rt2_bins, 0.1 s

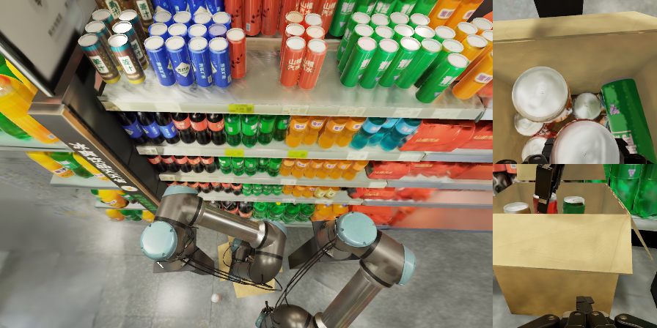R -245 -69 281, 83 10 -55, 12 -99 0, 1. L 30 38 280, 0 26 -97, 100 -2 0, 57. Camera -155 48 2001, 45 -3 -89, -6 -100 0

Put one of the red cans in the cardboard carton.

0 128 128 128 128 128 128 255 128 128 128 127 128 128 47
